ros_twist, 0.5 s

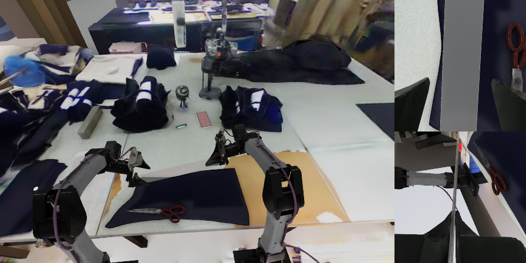R 348 -116 212, 0 95 -31, 1 -31 -95, 2. L 348 171 144, 1 -89 -45, -100 -1 1, 79. Camera -48 -41 853, 68 -5 -73, -8 -100 -1

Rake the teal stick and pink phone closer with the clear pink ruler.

right_twist: {linear: {x: -0.002, y: 0.001, z: 0.002}, angular: {x: 0.00, y: 0.02, z: -0.02}}
right_gripper: {position: 0.000}
left_twist: {linear: {x: -0.009, y: 0.025, z: 0.072}, angular: {x: 0.01, y: 0.05, z: 0.04}}
left_gripper: {position: 0.080}
